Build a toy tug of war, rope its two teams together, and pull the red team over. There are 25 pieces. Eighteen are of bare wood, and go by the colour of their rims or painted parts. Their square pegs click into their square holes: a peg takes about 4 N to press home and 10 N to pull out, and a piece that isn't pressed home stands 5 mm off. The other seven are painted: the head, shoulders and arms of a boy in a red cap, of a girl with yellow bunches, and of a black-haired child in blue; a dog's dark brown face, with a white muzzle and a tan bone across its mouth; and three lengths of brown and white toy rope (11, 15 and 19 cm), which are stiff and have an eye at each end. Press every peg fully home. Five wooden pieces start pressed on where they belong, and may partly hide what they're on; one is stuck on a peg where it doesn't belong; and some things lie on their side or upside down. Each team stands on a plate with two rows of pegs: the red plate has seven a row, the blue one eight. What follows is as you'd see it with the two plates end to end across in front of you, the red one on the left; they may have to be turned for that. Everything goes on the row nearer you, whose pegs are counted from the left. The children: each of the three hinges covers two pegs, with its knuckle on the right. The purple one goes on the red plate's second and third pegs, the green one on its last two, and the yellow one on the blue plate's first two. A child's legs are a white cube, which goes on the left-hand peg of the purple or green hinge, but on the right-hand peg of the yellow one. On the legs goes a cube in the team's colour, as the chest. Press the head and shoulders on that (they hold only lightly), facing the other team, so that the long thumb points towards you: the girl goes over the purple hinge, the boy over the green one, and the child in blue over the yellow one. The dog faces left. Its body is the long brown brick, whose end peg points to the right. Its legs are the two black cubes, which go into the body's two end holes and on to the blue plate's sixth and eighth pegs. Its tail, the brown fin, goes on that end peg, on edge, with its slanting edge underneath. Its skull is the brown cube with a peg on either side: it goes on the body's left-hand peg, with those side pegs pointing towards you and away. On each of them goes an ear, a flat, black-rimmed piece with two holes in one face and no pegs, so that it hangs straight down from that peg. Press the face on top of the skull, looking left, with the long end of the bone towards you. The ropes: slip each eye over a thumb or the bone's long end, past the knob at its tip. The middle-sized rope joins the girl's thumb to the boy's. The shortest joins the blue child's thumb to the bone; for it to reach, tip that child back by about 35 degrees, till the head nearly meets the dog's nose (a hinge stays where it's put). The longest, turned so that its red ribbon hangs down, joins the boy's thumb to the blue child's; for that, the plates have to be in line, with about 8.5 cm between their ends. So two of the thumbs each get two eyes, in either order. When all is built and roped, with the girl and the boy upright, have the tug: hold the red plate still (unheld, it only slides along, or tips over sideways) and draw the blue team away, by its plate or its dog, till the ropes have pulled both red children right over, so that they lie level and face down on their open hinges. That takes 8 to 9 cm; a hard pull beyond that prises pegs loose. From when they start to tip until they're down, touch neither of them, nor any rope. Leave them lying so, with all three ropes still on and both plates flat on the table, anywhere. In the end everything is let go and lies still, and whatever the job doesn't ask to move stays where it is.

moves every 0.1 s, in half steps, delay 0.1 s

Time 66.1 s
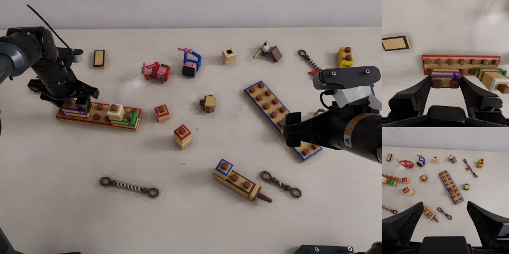C562 R554614314495580559600500509100 L424660349500600500599500484063

L494500500
L494500500
L494500500
L494502500
L494500500
L496500499
L496502499
L496502499
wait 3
L495504498
L494506496
L495508498
L497510499
L498506501
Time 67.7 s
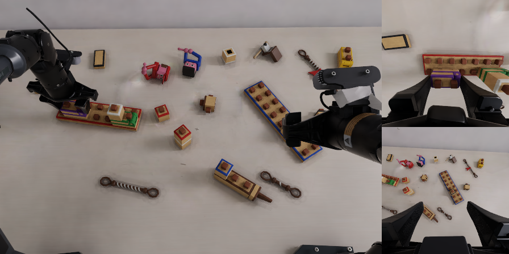C562 R554614314495580559600500509100 L423661349500600501599500485063

hold
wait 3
L502504499
L502508499
L502510499
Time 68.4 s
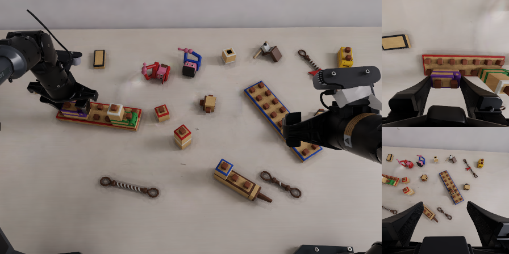C562 R554614314495580559600500509100 L423662349500600501599500485063

L502510499
L503510501
L502510499
L502524493496500501490
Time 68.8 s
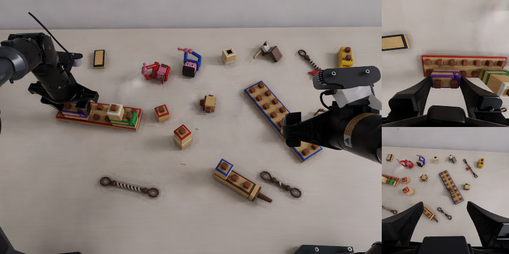C562 R554614314495580559600500509100 L423664349500600501599500485063

L501534485492500501490
L502548474485500501490
L501564461479500501490
L501570455477500502490
